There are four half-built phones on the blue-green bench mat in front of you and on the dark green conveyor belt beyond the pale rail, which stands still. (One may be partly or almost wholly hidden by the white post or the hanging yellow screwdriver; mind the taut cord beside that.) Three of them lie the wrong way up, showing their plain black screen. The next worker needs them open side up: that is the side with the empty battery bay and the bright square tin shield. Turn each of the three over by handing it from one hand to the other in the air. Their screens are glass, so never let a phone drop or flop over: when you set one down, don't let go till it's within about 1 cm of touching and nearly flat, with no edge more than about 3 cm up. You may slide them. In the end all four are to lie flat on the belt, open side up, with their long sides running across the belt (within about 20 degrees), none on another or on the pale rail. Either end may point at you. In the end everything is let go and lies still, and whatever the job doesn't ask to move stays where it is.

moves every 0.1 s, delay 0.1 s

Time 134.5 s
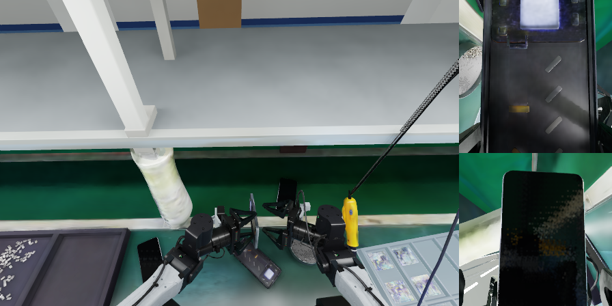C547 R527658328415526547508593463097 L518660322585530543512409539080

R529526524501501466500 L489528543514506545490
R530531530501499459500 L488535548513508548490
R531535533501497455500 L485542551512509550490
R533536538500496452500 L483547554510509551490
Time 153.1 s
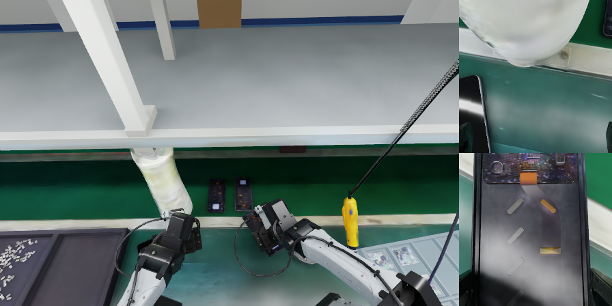C547 R531691331479590539588500547080 L453679318481581555597505525097

R520497590507527502490 L453510480498499499500
R521501589507526502490 L456512486499500499500
R519505584508524502490 L463517491501500498500
R519508580509522502490 L467518497503500498500
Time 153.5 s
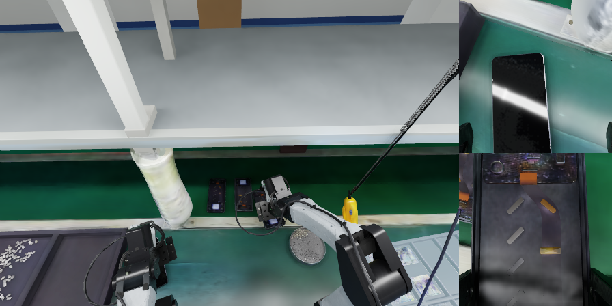C547 R538695358492590543598500519080 L431684307473584546591506542097

R515514568509518501490 L482527503503502497500
R513519560509515501490 L494534506503503497500
R508520541508510500490 L503530507503504497500
R506518528507506500490 L504522507504503497500
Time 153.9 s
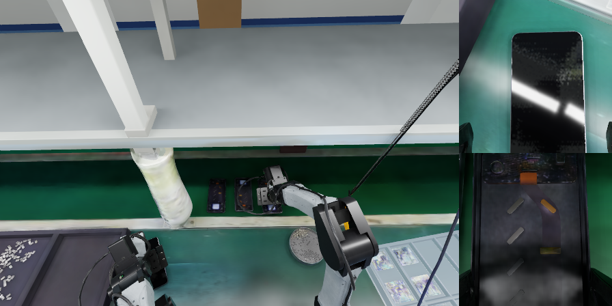C547 R541704372498589545600500504080 L427697303477588541590503544097

R504511519506503500490 L501508508505502499500
R504509515505502500490 L500501508505501499500
R505510510503502499490 L500496508505501500500
R506511507502502499490 L500495507505501500500
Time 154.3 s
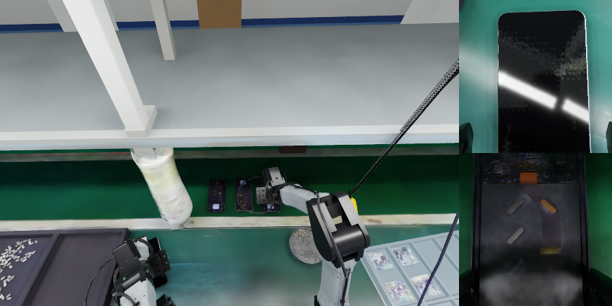C547 R540707375498588547600500504080 L427701303478588541590502544097

R506508507502502499490 L501496506504501500500
R506505508502502499490 L501496506504501500500
R506504509503502499490 L501496506504501500500
R506504509503502499490 L501496506504501500500
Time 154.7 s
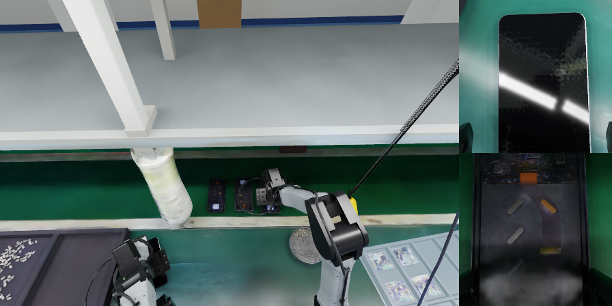C547 R540708374498588547600500504080 L427701303478588542590502544097

R506504509503502499490 L501496505503501499500
R506504508502502499490 L501498504
R505503507 L501498503
R504500505 L500498502
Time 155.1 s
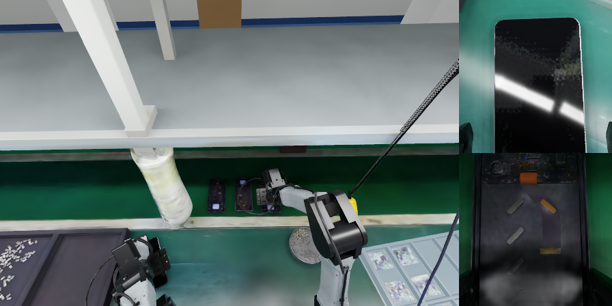C547 R541709376499588548600500502080 L428700304479587544590500543097

R502499504 L499498501
R501499502
R500499502
L499498501
